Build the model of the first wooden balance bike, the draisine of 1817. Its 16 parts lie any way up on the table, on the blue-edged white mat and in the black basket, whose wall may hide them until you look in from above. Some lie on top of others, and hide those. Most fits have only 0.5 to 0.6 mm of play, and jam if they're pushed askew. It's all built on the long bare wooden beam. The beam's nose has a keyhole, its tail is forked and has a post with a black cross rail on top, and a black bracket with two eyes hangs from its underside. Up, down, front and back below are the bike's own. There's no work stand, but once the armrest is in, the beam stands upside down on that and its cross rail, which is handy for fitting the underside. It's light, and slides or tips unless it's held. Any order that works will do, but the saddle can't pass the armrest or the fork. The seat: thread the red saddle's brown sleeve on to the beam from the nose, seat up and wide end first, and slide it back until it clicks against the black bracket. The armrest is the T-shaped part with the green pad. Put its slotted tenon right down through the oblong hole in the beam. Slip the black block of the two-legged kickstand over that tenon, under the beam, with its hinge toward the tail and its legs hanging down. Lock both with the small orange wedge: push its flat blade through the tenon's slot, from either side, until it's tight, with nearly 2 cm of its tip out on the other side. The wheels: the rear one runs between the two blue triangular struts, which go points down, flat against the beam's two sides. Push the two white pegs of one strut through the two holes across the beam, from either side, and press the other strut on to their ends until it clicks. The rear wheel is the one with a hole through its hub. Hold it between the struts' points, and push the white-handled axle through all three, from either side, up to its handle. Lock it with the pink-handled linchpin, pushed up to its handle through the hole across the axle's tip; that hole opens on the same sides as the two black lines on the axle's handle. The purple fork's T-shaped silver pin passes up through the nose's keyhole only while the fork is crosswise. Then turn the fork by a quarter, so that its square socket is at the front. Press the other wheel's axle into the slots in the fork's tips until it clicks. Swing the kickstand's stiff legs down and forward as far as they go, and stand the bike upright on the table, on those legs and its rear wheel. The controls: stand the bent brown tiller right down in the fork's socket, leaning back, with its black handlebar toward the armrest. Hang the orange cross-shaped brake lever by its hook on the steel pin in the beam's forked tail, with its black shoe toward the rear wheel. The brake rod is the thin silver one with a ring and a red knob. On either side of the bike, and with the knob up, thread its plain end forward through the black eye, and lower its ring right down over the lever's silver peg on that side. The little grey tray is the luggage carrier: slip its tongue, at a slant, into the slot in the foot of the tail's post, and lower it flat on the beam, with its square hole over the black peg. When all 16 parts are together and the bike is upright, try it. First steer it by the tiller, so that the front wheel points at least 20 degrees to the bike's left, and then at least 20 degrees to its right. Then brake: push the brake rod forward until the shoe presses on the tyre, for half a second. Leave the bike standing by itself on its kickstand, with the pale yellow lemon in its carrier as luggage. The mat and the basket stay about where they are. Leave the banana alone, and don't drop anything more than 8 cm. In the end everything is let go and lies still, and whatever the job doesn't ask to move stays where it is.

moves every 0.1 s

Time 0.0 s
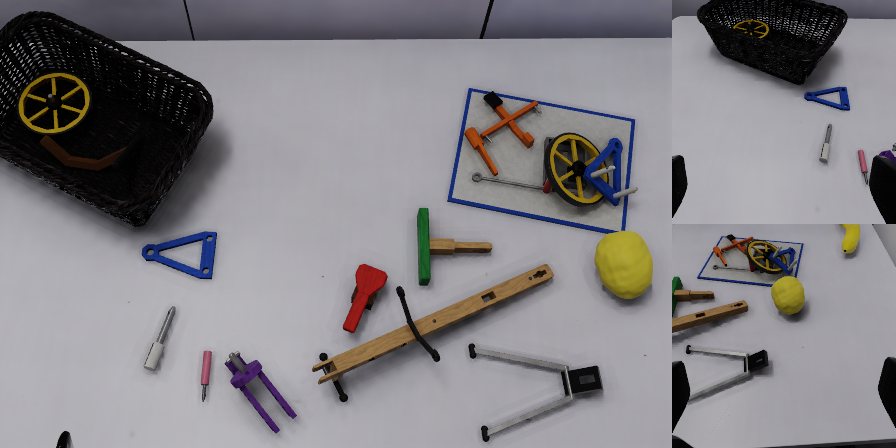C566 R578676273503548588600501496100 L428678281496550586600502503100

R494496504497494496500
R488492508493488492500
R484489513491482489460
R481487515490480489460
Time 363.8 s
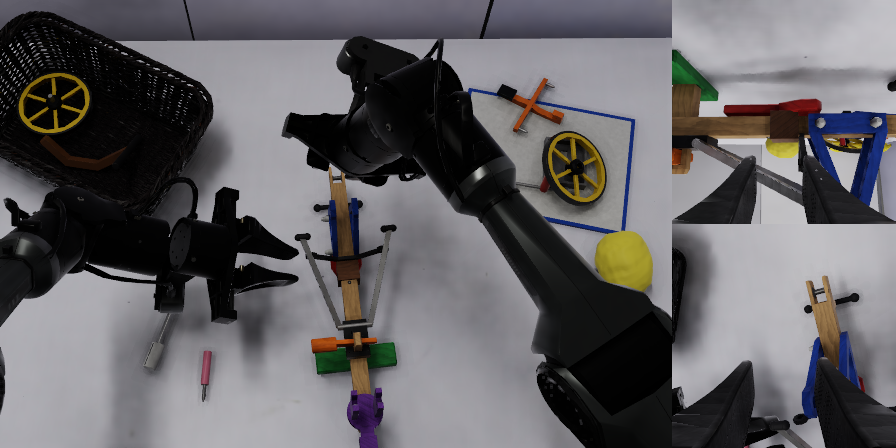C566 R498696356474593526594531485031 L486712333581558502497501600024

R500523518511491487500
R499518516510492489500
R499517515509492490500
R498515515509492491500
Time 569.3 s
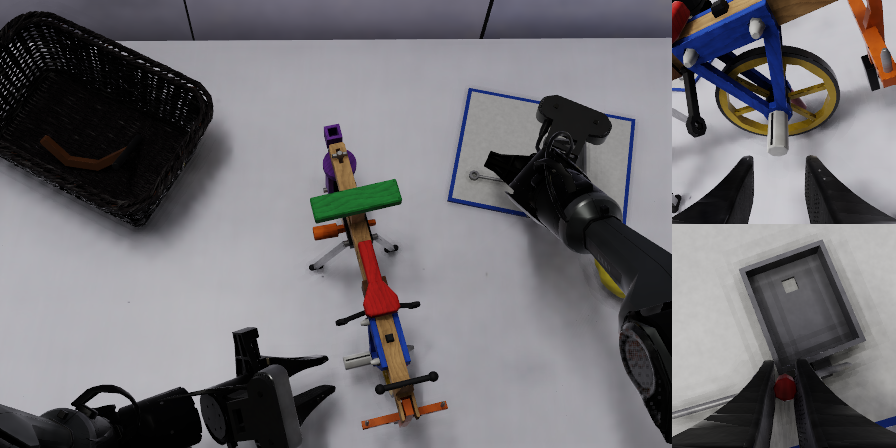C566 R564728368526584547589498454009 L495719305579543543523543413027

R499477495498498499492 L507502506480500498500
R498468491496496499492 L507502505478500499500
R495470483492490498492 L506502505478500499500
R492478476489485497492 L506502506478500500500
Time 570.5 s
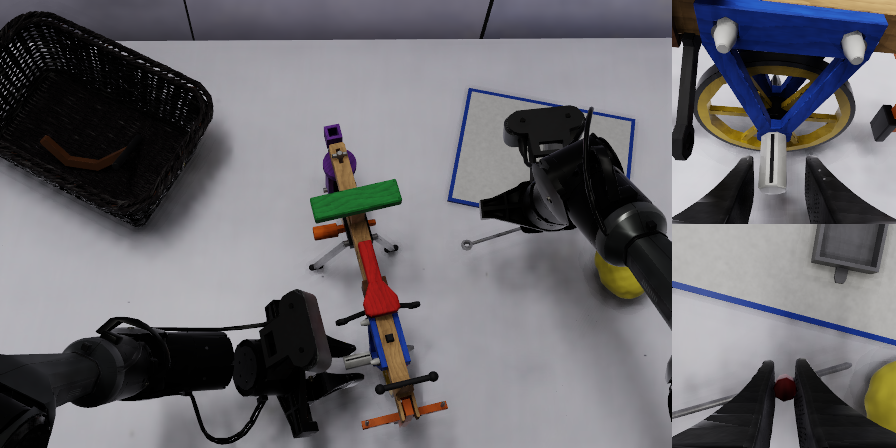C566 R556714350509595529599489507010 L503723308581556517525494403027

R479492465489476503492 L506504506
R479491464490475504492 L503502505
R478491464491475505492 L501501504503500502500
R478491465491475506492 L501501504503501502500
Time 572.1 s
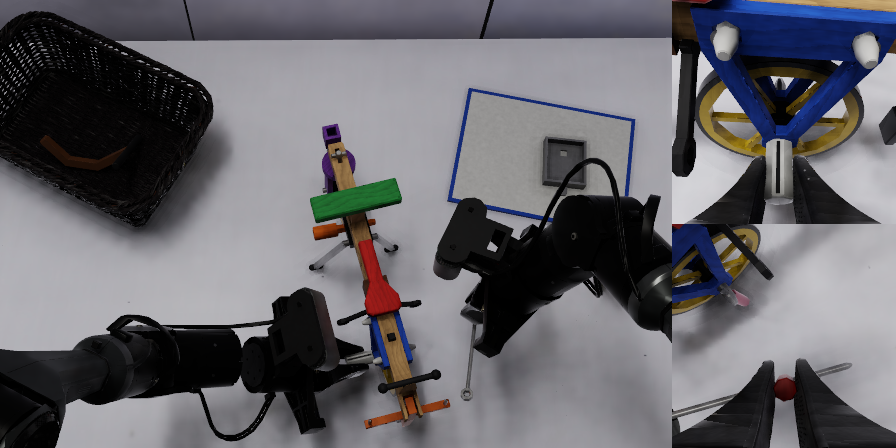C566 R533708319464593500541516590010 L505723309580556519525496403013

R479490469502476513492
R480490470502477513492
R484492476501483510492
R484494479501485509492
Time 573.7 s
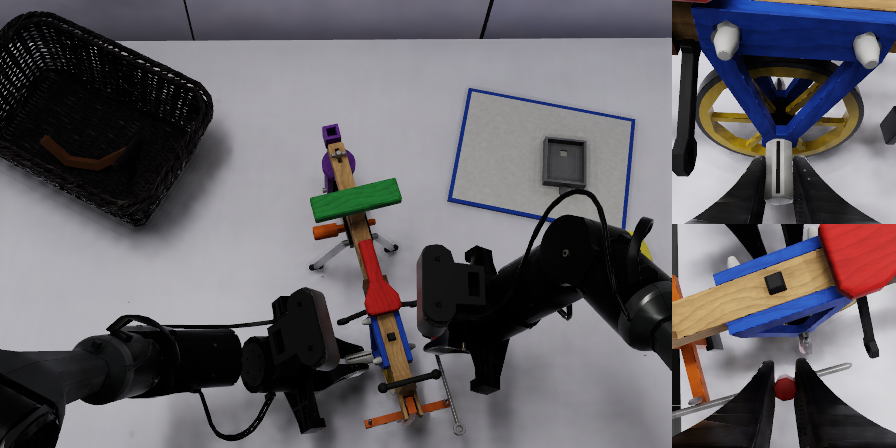C566 R523707312449586492505512599010 L505723309580556519525496403014

R494498497
R494498497
R495499497
R497499498
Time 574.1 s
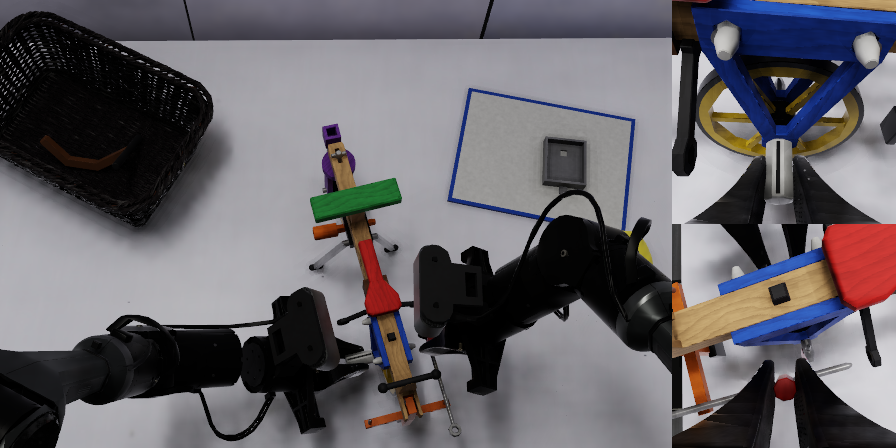C566 R522707311448585491504513599010 L505723309580556519525496403014

R498500498
hold
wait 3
R501500502
R501501504499499500492
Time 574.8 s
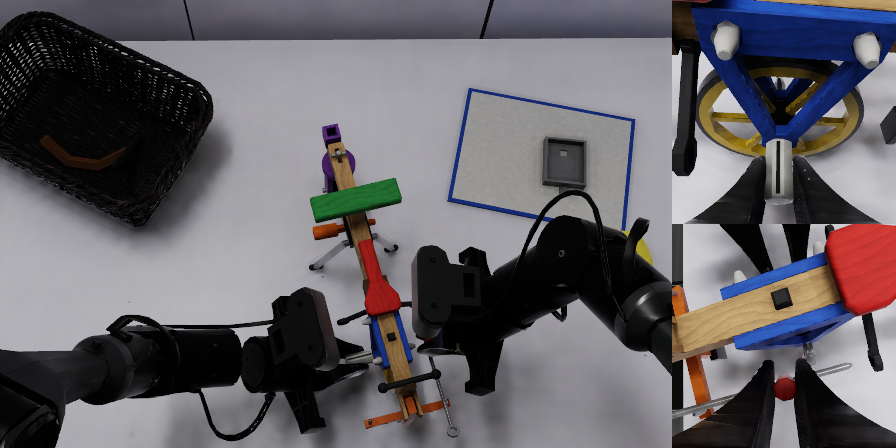C566 R521707311448585491504513599010 L505723309580557519525496403014

R500501506
R500500506499498499492
R501499504
R502499502
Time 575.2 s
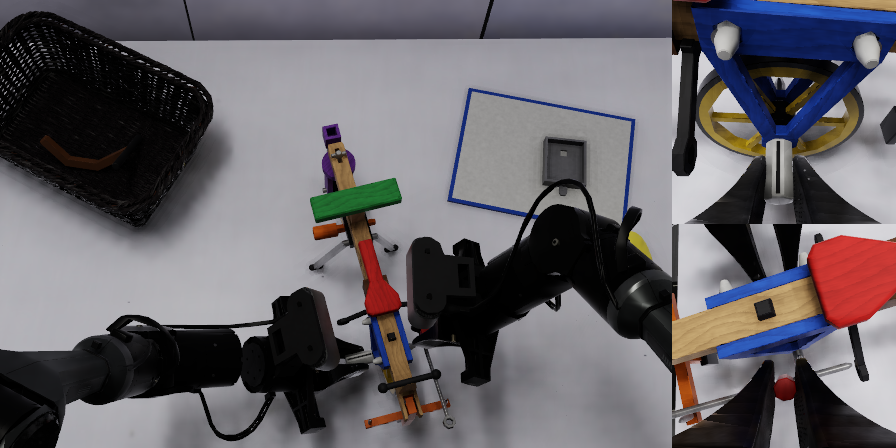C566 R520707313448585490502513599010 L505723309580557519525496403014

R504501500
R504501500
R503501500
R503500501
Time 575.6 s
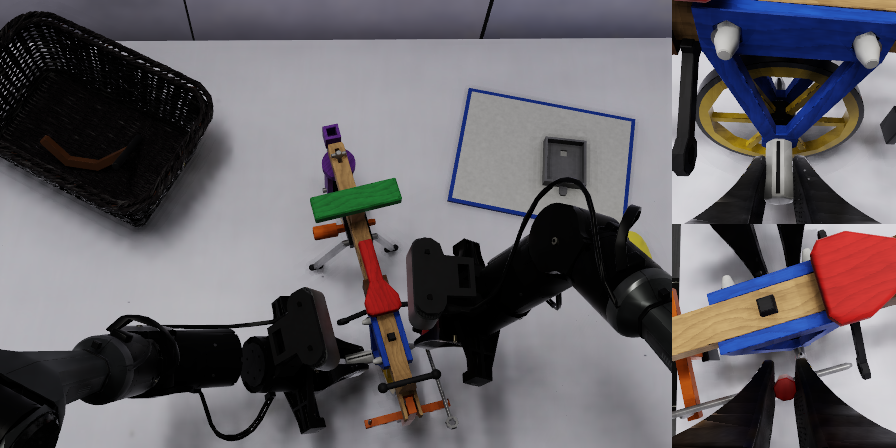C566 R521707313449585489501513599010 L505723309580557519525496403014

R502500501
hold
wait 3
R500500502
R500500503
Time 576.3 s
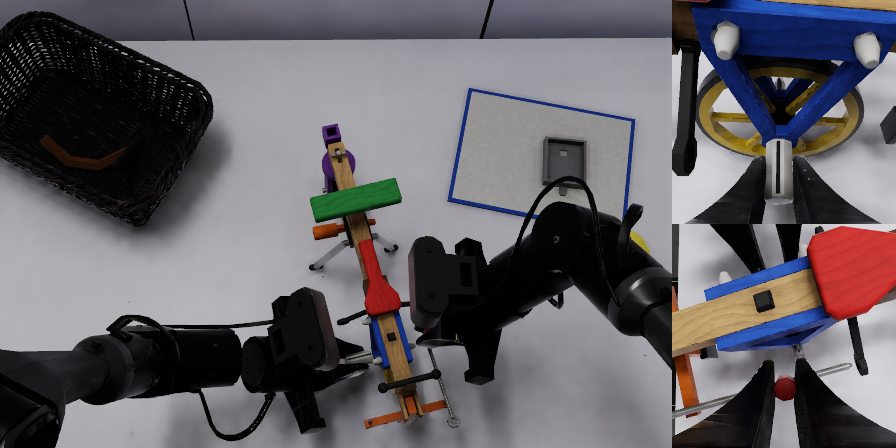C566 R521707313449585489501513599010 L505723309580557519525496403014

R500500503
R499501503
R499501504
R499501505
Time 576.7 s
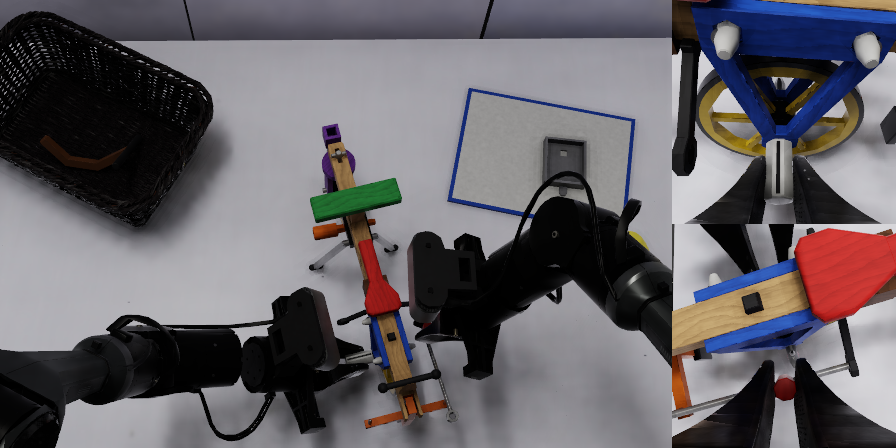C566 R521707315449585489502513599010 L505723309580557519525496403014

R499501505
R498501505
R498501506
R498501507
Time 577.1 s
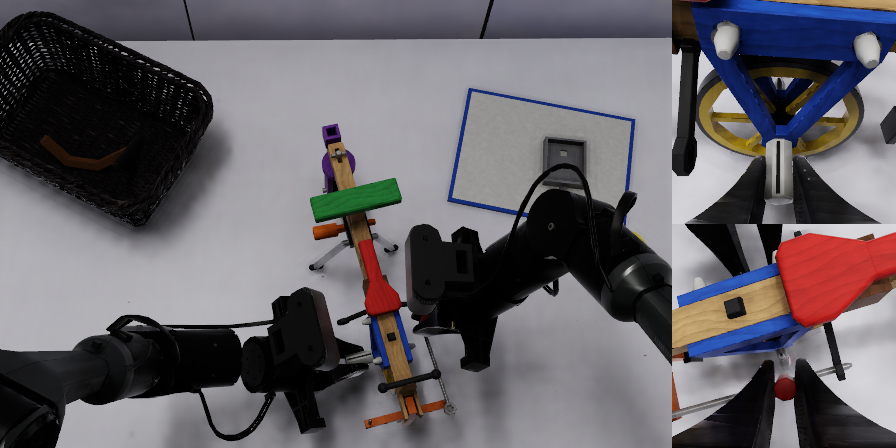C566 R520707317449585489502513599010 L505723309580557519525496403014

R498501508
R498501506
R499501503
hold
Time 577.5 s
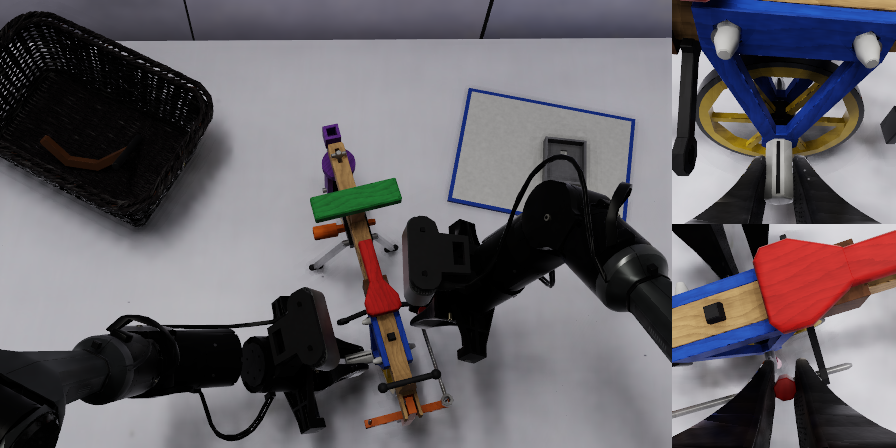C566 R520708319449585489502513599010 L505723309580557519525496403014

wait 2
R500500499502500501492
R499500499504500502492
R499500499505500503492
R499500499507500503492
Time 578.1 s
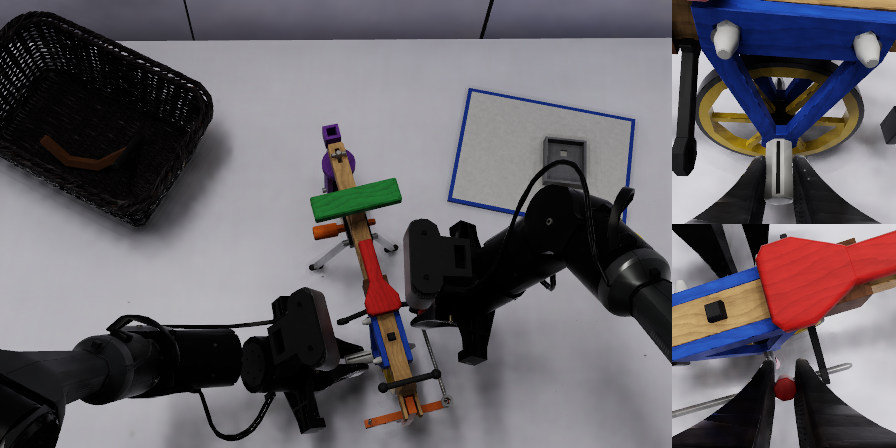C566 R520708318448585492501511599010 L505723310580557519525496403014

R499501499507500503492
R499501499508500503492
R499501499508500503492
R499501499508500502492
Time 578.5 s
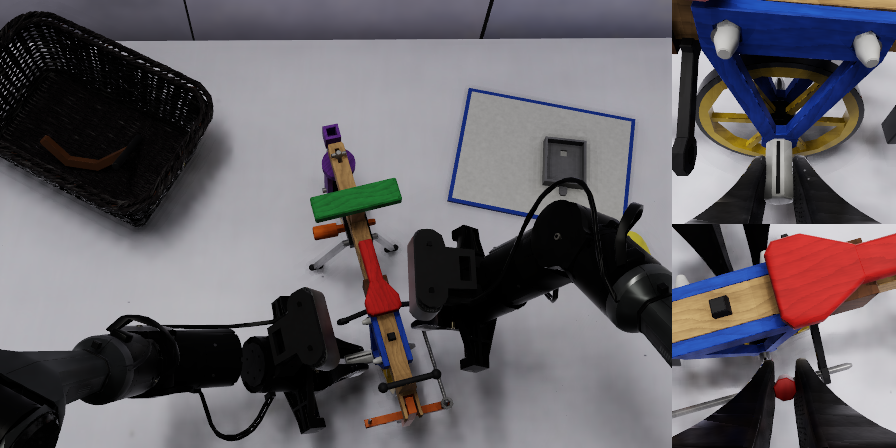C566 R520708318445584498501503600010 L505723310580557519525496403014

R499500499506500502492
R498500499504501501492
R498500499
R498500499
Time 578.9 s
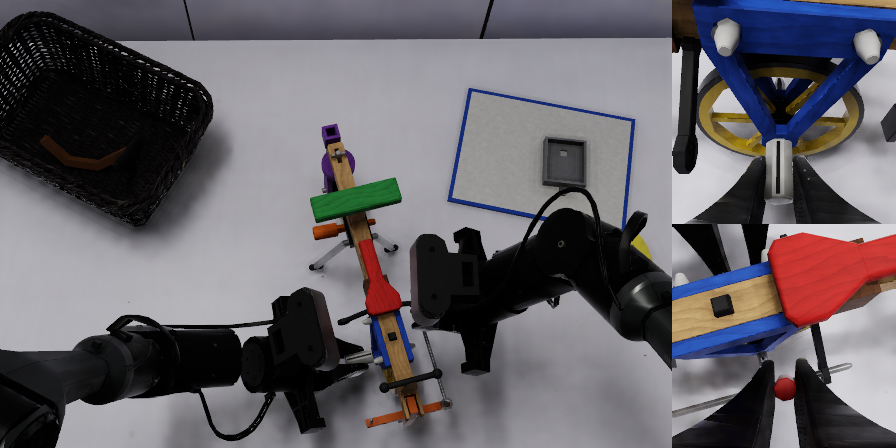C566 R520709318445583500501501600010 L505723310580557519525496403014

hold
hold
hold
hold
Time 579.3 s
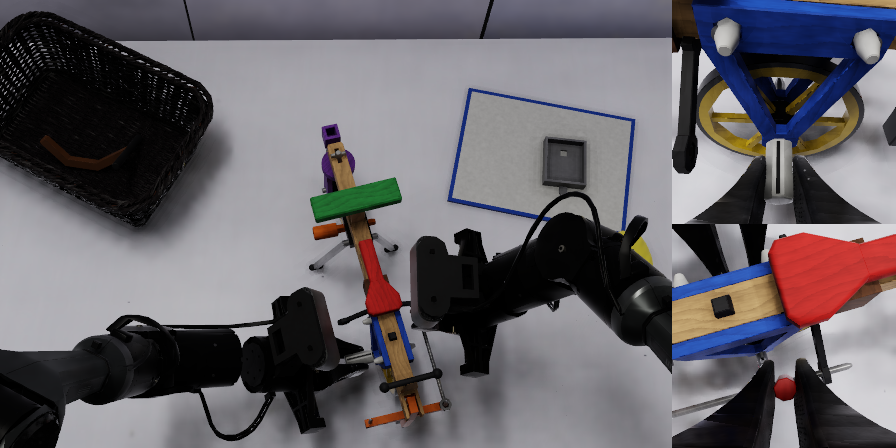C566 R520709318445583501502500600010 L505723310580557519525496403014

hold
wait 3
R500499500500499500514
R500499500500500500510
R500499501500500500507
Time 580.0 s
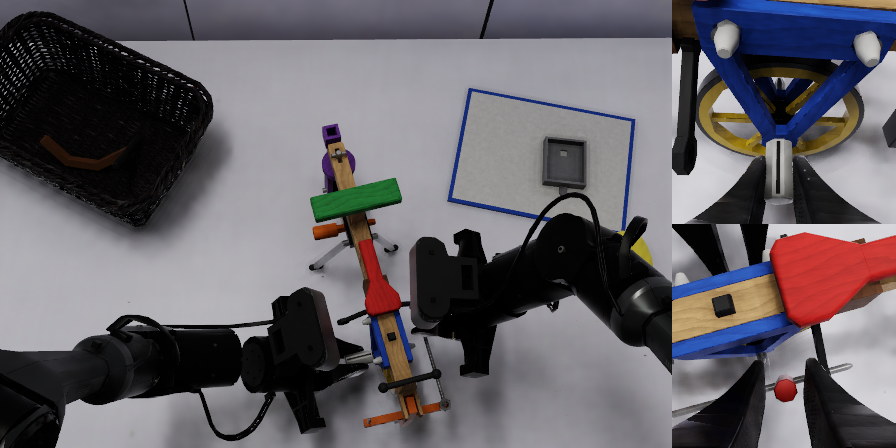C566 R520709318445583501502500600020 L505723310580557519525496403014

hold
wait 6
R506491500
R513483500
R521475503498503499500
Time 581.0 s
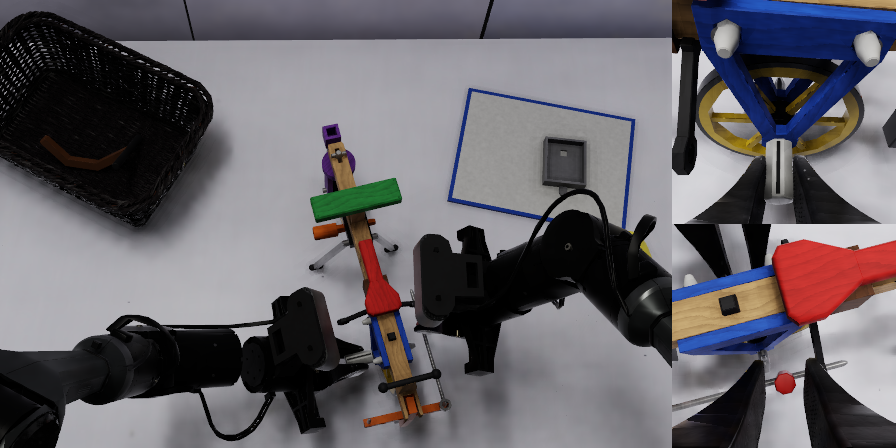C566 R521705318444583502501499600020 L505723310580557519525496403014

R528471508496507497500
R526483517494513495500
R523496524492518493500
R520506529491521493540
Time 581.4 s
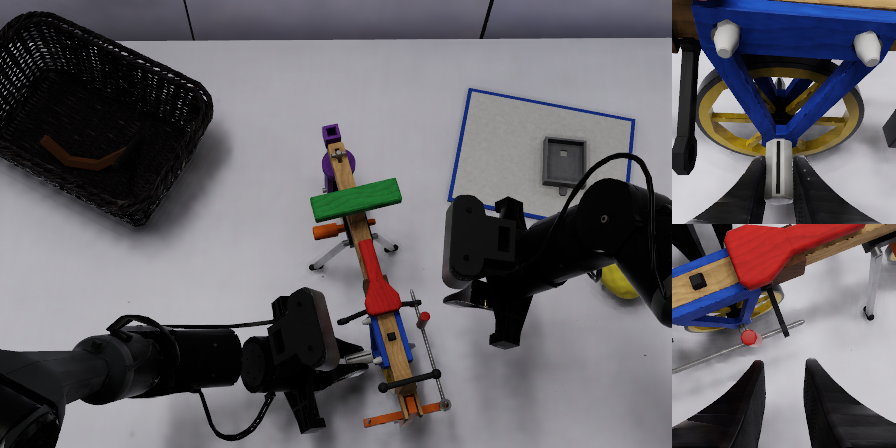C566 R528699324448586505515503599026 L505723310580557519525496403014

R519512531490523493540
R520515531490524493535
R520515531490524493515
R522515532491524493505
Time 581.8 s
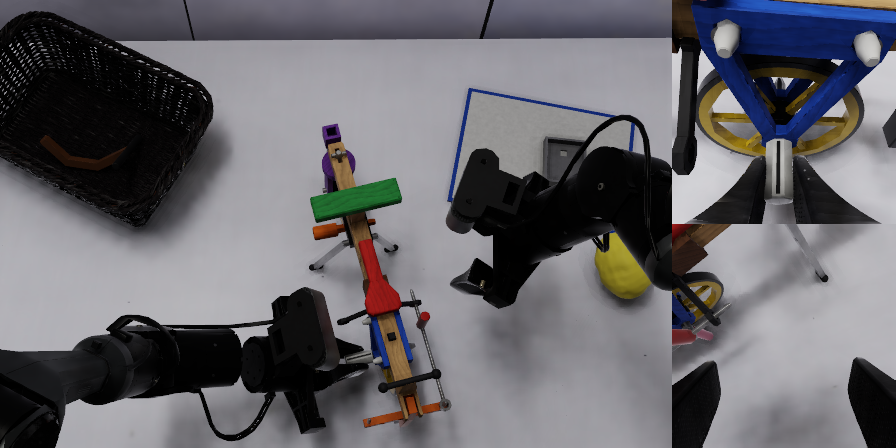C566 R534702334456589509540510591067 L505723310580557519525496403014

R523515532492524493500
R523515531493525493500
R524515530493525493500
R525515530494525494500
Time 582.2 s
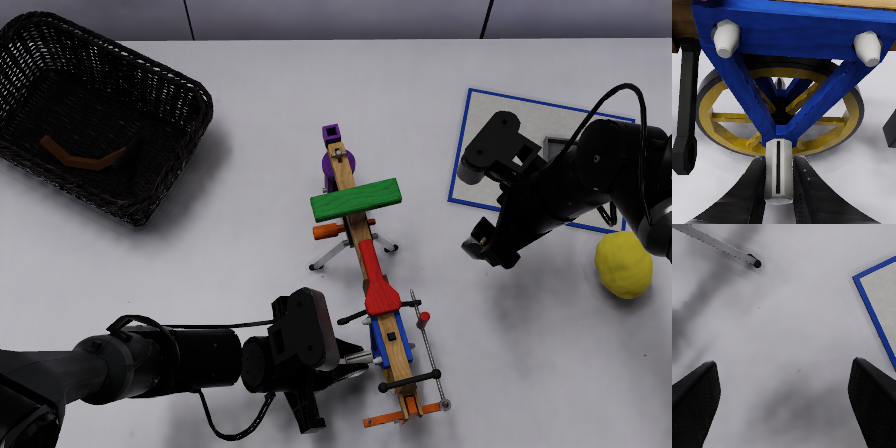C566 R540706344465593514563512577067 L505723310580557519525496403014

R526515531495525494500
R527515530496526494500
R527515530496526494500
R528515529497526495500
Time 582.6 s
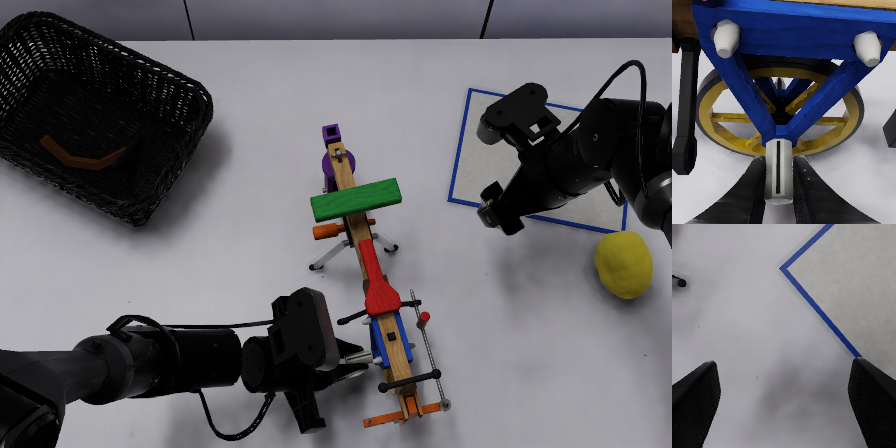C566 R547709353475595518582511556067 L505723310580557519525496403014

R528515529497525495500
R530515528498525495500
R530514528498526495500
R531515526499526496500
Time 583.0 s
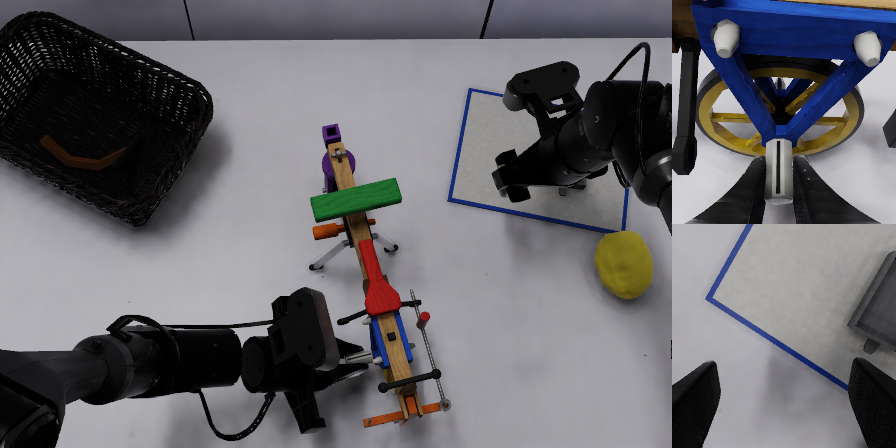C566 R555713362485596522595508531067 L505723310580557519525496403014

R531514525499526496500
R523511517499518497500
R521510516500516497500
R520509514500514497500
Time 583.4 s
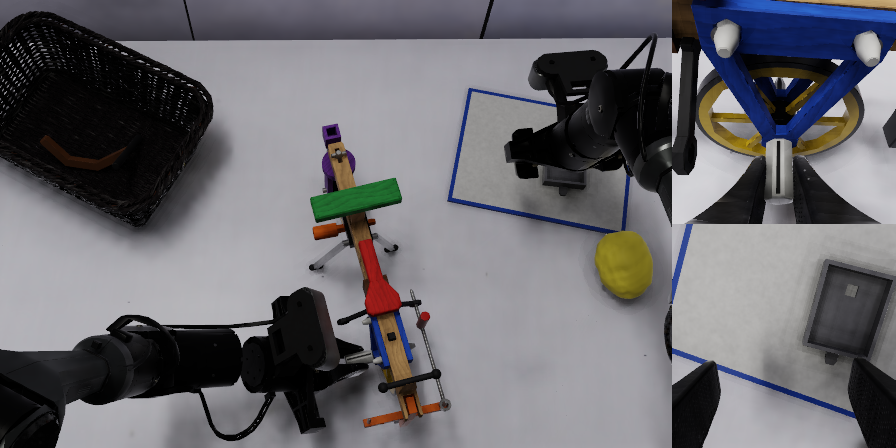C566 R561716368492597525599505511067 L505723310580557519525496403014

R521509514500514497500
R518508510500512498500
R516508508500510498500
R514507507500509498500
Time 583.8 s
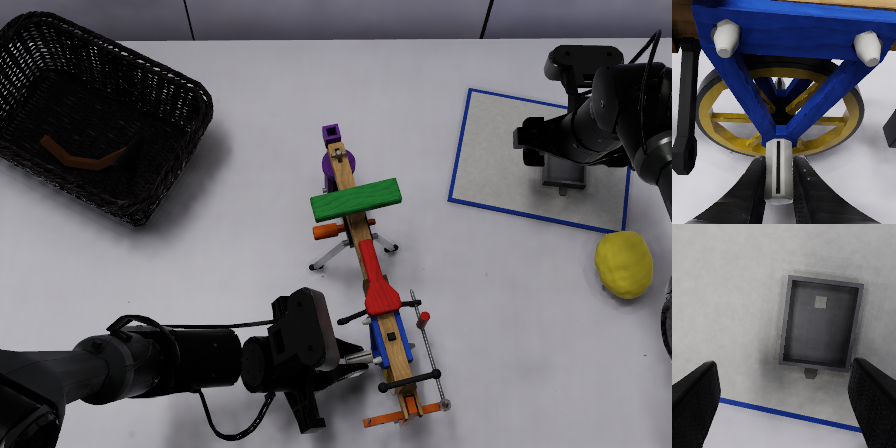C566 R565717371497597526600504499067 L505723310580557519525496403013

R514507507500508498500
R514506507501507498500
R514506507501507498500
R514506507501507498500
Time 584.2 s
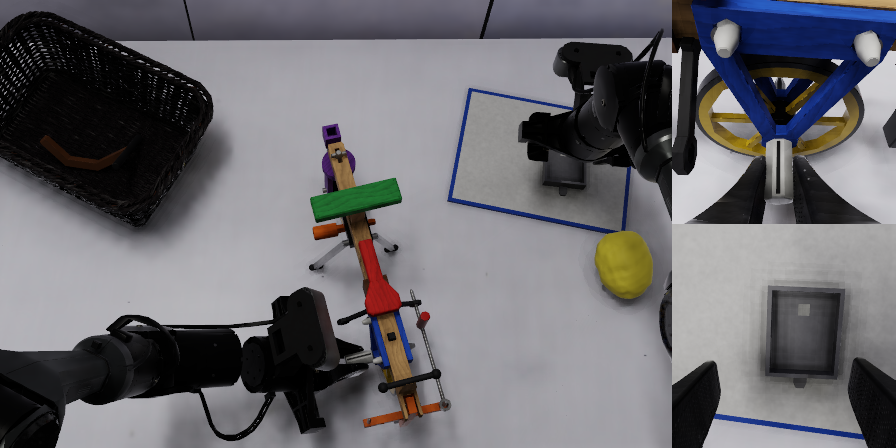C566 R568718373500596526600502491067 L505723310580557519525496403013

R512505507501506498500
R509504505501504499500
R507503504
R506503503
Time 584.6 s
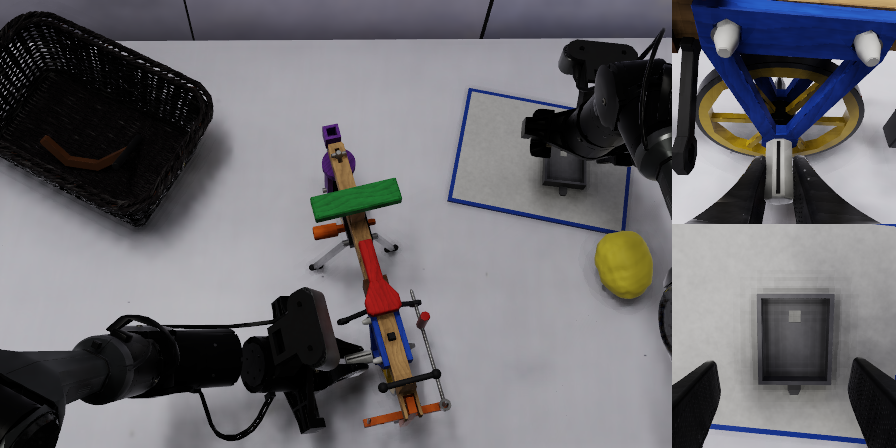C566 R569719373501596527599502488067 L505723310580557519525496403013

R506503503
R506504502
R505503502
R503502502
R501501501
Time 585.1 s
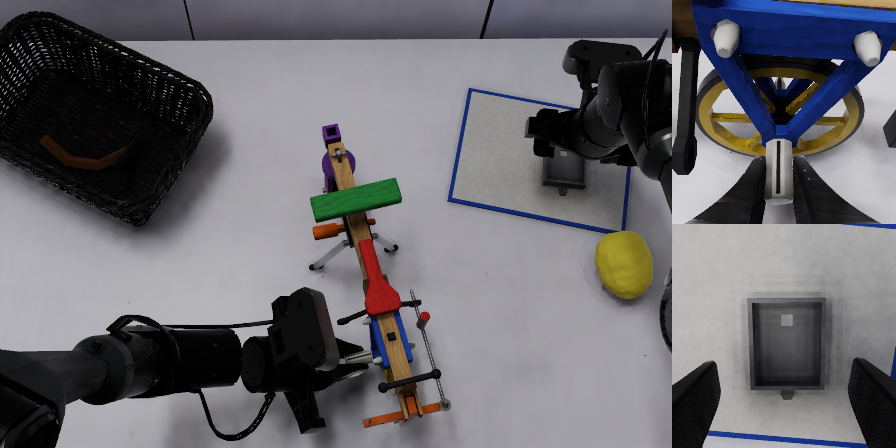C566 R570719374502596527599502487067 L505723310580557519525496403013

hold
hold
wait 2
R501509502
R502516505
